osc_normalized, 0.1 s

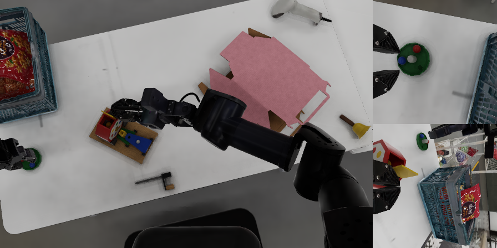R 491 114 129, 40 81 -42, 89 -45 0, 0. L 420 420 71, 0 0 -100, 22 -98 0, 27. Camera 140 -7 1170, 24 -6 -97, -25 -97 0

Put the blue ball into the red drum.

[0.000, 0.000, 0.000, 0.000, 0.000, 0.000, 1.00, 0.000, 0.001, -0.075, 0.000, 0.000, 0.000, 0.41]
